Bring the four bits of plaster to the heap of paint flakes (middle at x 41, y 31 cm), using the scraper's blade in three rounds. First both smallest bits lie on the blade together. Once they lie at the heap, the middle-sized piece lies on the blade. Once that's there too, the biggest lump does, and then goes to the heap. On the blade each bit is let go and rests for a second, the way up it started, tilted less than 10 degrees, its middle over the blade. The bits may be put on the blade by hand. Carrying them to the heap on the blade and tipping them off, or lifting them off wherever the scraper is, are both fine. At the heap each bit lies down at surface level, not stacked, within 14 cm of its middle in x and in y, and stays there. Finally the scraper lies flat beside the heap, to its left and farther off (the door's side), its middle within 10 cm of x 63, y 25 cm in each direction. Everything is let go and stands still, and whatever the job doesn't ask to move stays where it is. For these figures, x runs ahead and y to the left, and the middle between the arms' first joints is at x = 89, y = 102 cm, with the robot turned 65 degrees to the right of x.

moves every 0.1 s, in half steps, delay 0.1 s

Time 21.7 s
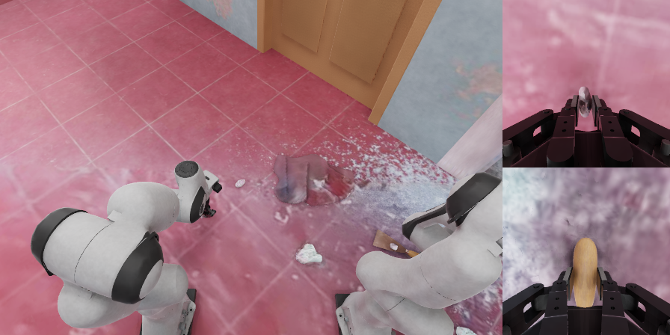C557 R661793337499600500454500411027e621633307 L455772373500600502579501439016e437627292

R500510500 L584502514495530503490
R499498498 L587502515495530503490
R499488498 L590502515495528503490
R499478498 L584504514495526503490
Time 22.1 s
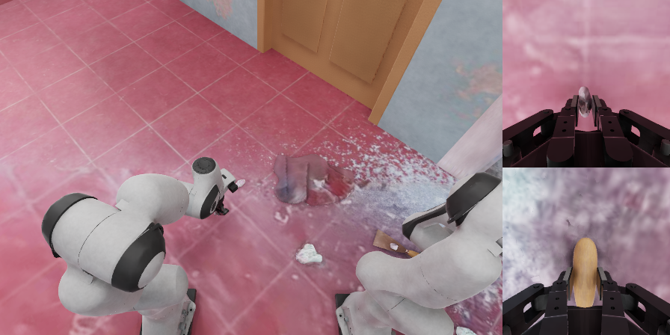C557 R661793337499600500454500411027e620633307 L470772377501600502567501426016e437628299

R492456507 L589504514495526503490
R485434513499500503490 L589504514496528505490
R480420518 L584502514496526505490
R464422534500496500490 L584502514496526505490
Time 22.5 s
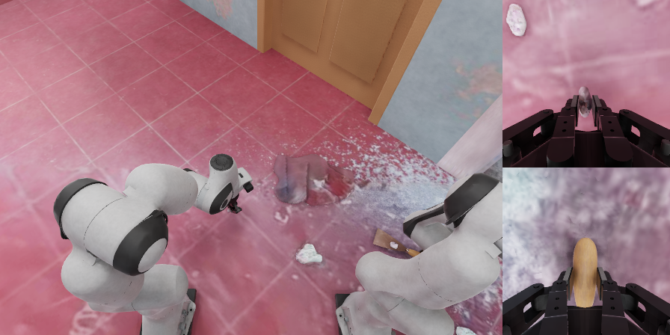C557 R661790339498600500454499411027e617631305 L483772380501600502555501416016e438629307

R446434547 L584502514494526506490
R428446555500496500490 L585502516494526506490
R416462555498494501490 L586502517496528505490
R413472553 L586502517496528505490
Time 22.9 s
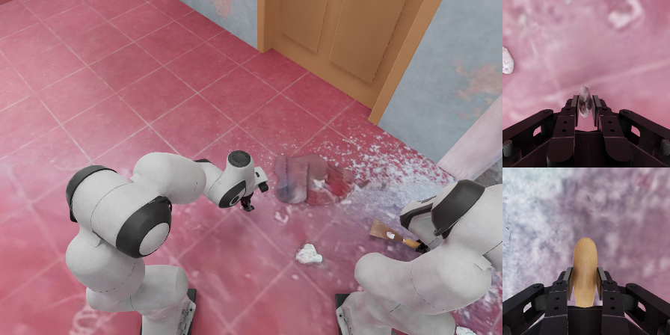C557 R654783348499600500457500409027e609629302 L496772382502600501541500409016e438631316

R416478551499496503490 L586504517497526506490
R417480548 L586502517497526506490
R417482548499498503490 L587502519499526505490
R418482547498498501490 L585502523499528505490
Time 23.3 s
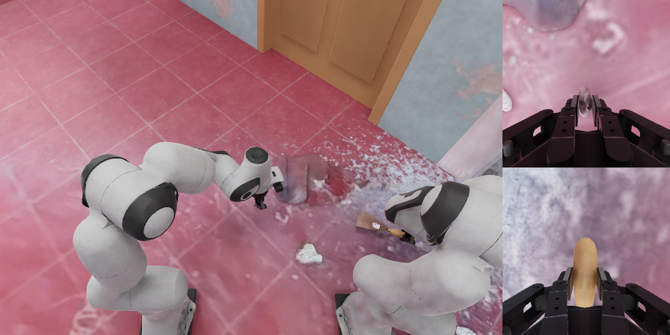C557 R642783358497600501461500408027e606629303 L510772384502600500527500404016e440635324

R419482549498498501490 L583502524499528505490
R419482549498498501490 L582502527500528507490
R420482550498498501490 L582502527500528507490
R419484549498498501490 L581502529500530507490
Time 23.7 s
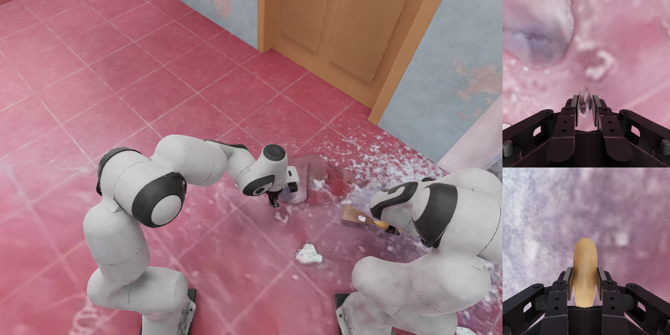C557 R630782366497600501464500407027e603629305 L523773386502600500514500401016e443639332

R419486549498498501490 L582502531500532507490
R418488547497498502490 L583502533501532506490
R418490545498498504490 L583502533501532506490
R417492543498498504490 L583500533501532506490
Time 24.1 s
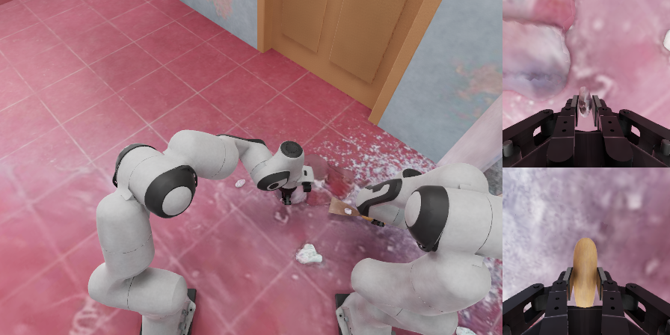C557 R617782374497600502467501406027e600629307 L536773389502600499498499400016e448645339

R418492542497498502490 L582500534501530506490
R443494528 L558498529503522505490
R450492522496500500490 L554498529504520507490
R459492517496498500490 L548496528504520507490
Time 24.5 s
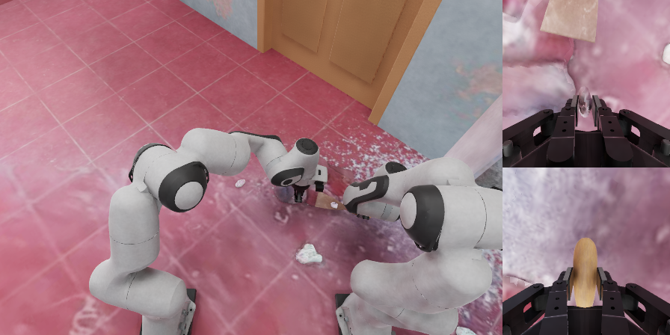C557 R606782380495600503468501405027e599630309 L546774391502600498487499401016e453651344

R462492515 L545494527504520507490
R466492513 L543492526504518507490
R472492511 L536492523504514507490
R481492506 L525492523504510507490
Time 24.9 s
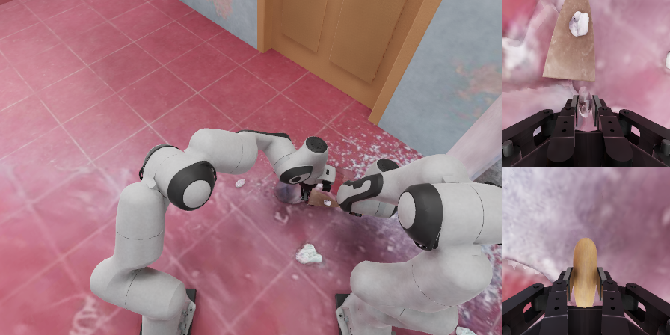C557 R600782383494600503469501405027e599630311 L553774392502600498478498402016e456656347

R486492504 L519490521506510506490
R489490502496498498490 L515490519506510506490
R489490502 L515488519506510506490
R488490503 L515488519506508506490
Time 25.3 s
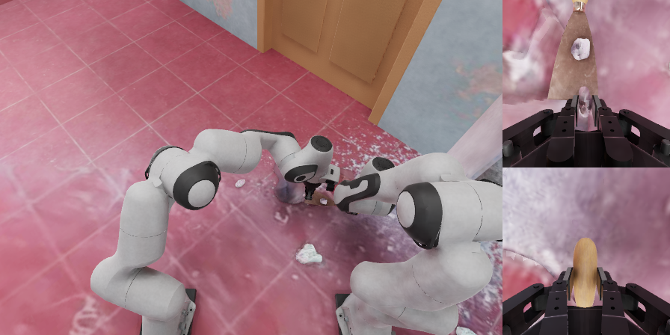C557 R597782384494600503470501405027e598631312 L557775393502600498474498404016e459659348

R488490503 L515488519506508506490
R489490502 L512488516506506506490
R496490500 L506488515506506506490
R501490497 L502488515506504506490
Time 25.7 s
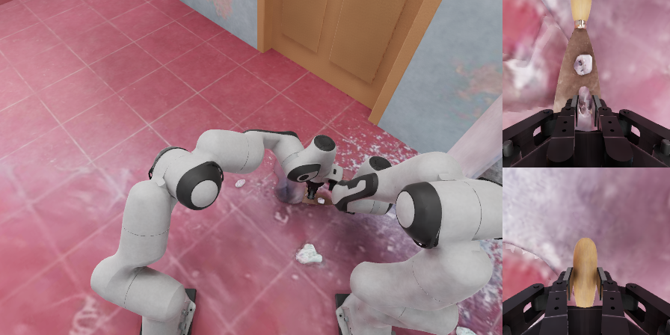C557 R594782385494600503470501404027e598631313 L560775394502600498471498404016e460660349

R504490495 L499486514506504506490
R506490494 L496486514506502506490
R506490494 L495486512507502508490
R507490496 L496486509504502507490
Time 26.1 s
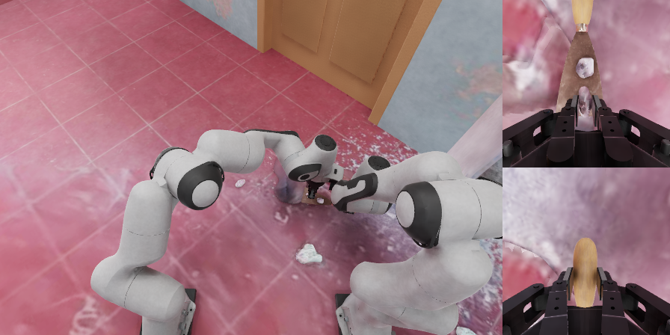C557 R594782385494600502470500404027e598631313 L560774395501600499470499405016e460661349

R508490498 L499490505
R508490498 L499494503
R508492498
R505494497
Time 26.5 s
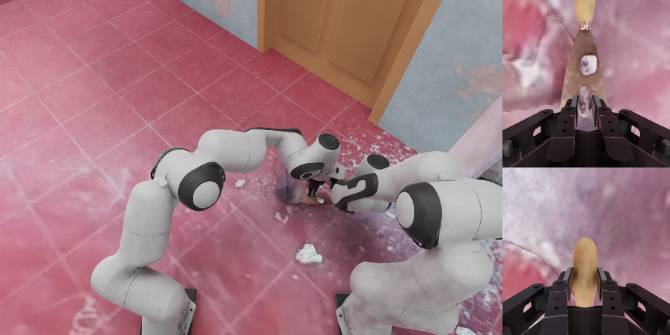C557 R594781385495600501470499405027e598631313 L560773396499600500469500405016e461661349

R502496496
R500500496
R500502496
R500502496
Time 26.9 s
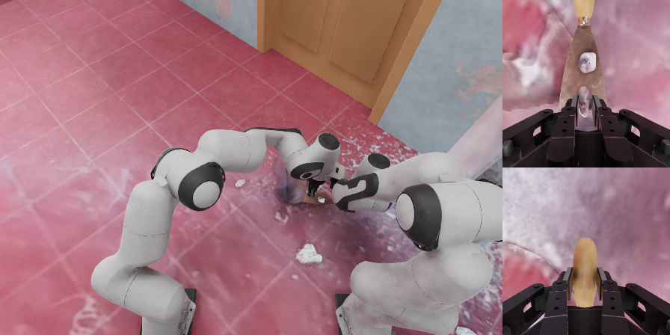C557 R595780385495600501470499405027e598630312 L559773396499600500469500405016e461661349

R501502495
R500502496
hold
hold
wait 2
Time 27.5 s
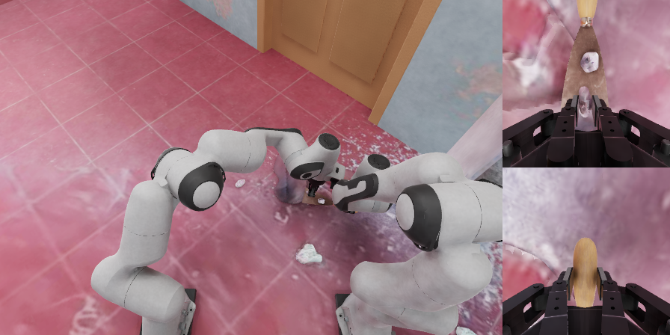C557 R595781384495600501470499405027e598630312 L560773396499600500470499405016e461661349

hold
L499516498
L499532498
L500540500
L501540502
L505530504
L508518507501502495490
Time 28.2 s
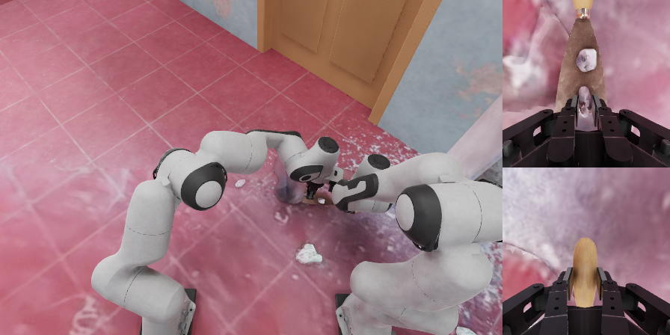C557 R595781384495600501470499405027e598630311 L558779395497600499470498405016e462663350

L511508507503502494490
L511502507503502494490
L508502507504502495490
L508502507
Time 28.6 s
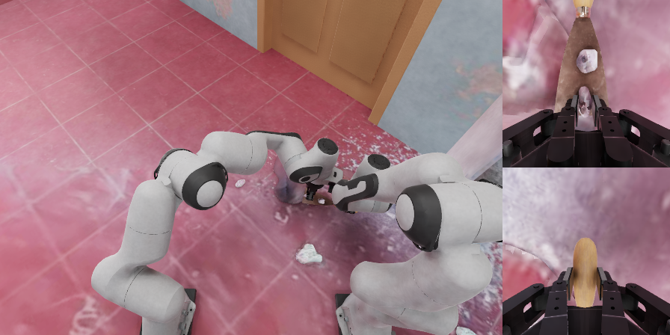C557 R595781384495600501470499405027e598630311 L558779395497600499469498405016e462663350

L507502505502500496525
L506502503502500496525
L504502502501500497524
L500502500501500497523
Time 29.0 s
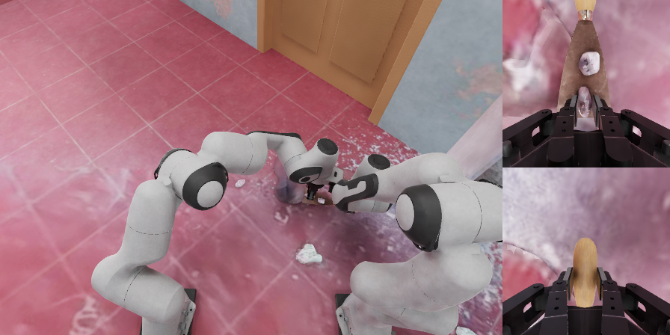C557 R595781385495600501470500405027e598630311 L560779396499600500469500405027e462663350

L499502498500500500514
L497500499500500500505
hold
hold
